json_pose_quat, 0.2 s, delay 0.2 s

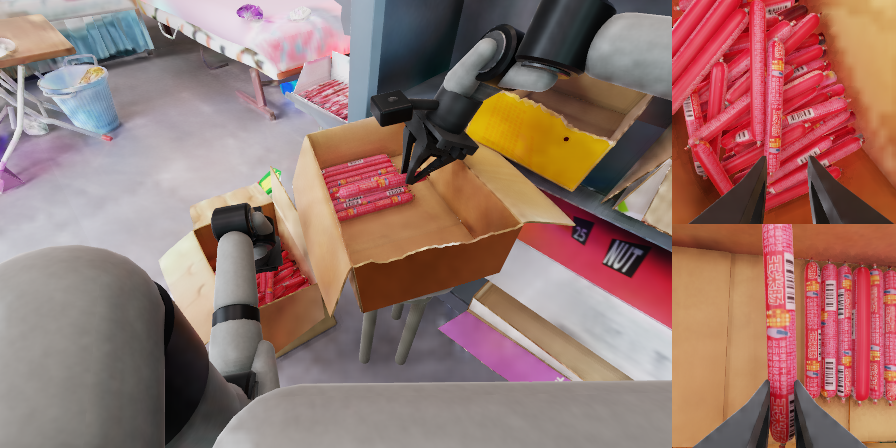R 468 -57 550, -6 37 -93, 97 26 4, 14. L 527 219 242, 35 -3 -94, 15 -98 9, 26. Base. Camera 64 58 864, 69 0 -72, -1 -100 0
{"right": {"position": [0.468, -0.057, 0.550], "rotation": [0.140, -0.595, -0.781, -0.130], "gripper": 0.014}, "left": {"position": [0.527, 0.219, 0.242], "rotation": [0.029, 0.981, 0.083, 0.174], "gripper": 0.026}, "base": [0.000, 0.000, 0.000]}

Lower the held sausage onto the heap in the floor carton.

{"right": {"position": [0.481, -0.030, 0.595], "rotation": [0.117, -0.550, -0.800, -0.210], "gripper": 0.006}, "left": {"position": [0.520, 0.217, 0.310], "rotation": [0.065, 0.972, 0.048, 0.220], "gripper": 0.027}, "base": [0.000, 0.000, -0.002]}
